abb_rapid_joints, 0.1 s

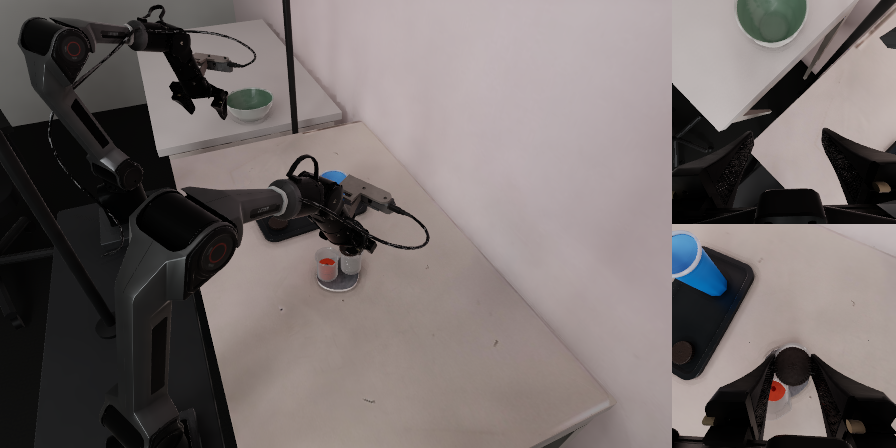R joints 31 111 -77 -5 34 5, 404 -61 83, 41 23 -88, 49 -87 0, 44. L joints 37 80 -52 3 49 -13, 230 480 144, 21 24 -95, 76 -65 0, 94. Camera 142 -600 702, 29 67 -69, 92 -39 0
T_ROB_R: MoveAbsJ [30.5,110.9,-77.0,-5.3,33.9,4.9], vmax, fine, tool0;
T_ROB_R: g_MoveTo 44.2;
T_ROB_L: MoveAbsJ [37.0,80.0,-52.3,2.6,49.3,-13.5], vmax, fine, tool0;
T_ROB_L: g_MoveTo 93.7;

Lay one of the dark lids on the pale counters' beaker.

T_ROB_R: MoveAbsJ [30.5,110.9,-77.5,-5.3,33.9,5.0], vmax, fine, tool0;
T_ROB_R: g_MoveTo 30.7;
T_ROB_L: g_MoveTo 93.8;
